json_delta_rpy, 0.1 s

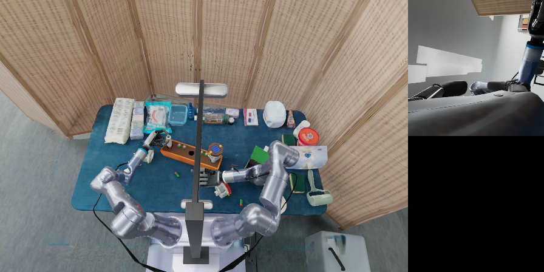R 287 20 229, 31 82 48, 17 45 -88, 28, tips -11 100 117, -23 130 134, -28 82 85, -45 82 78, -63 85 73. L 501 170 160, 10 -99 2, 99 10 3, 26, tips -5 93 118, 14 121 147, 16 84 79, 34 89 74, 51 88 66. Camera -188 -7 1331, 52 -1 -85, 2 -100 3

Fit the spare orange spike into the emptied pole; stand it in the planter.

{"right": {"grip": 0.30}, "left": {"position": {"x": -0.3, "y": 0.0, "z": -0.7}, "grip": 0.00}}
